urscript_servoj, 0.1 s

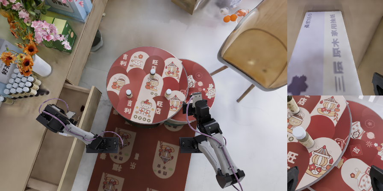R joints 19 45 42 -43 7 7, 241 -247 202, 70 12 -71, 17 -99 1, 88. L joints 56 130 62 -35 -21 70, 113 585 -88, -40 3 -92, -26 -96 8, 89. Camera 6 31 1262, 25 0 -97, 0 -100 0
servoj([0.3361, 0.7811, 0.7360, -0.7487, 0.1185, 0.1141]) # right
rq_move(4) # right
servoj([0.9832, 2.2602, 1.0901, -0.6085, -0.3580, 1.2212]) # left
rq_move(3) # left

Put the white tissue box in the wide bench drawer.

rq_move(0) # right
servoj([0.9796, 2.2597, 1.1106, -0.5914, -0.3600, 1.2093]) # left
rq_move(0) # left
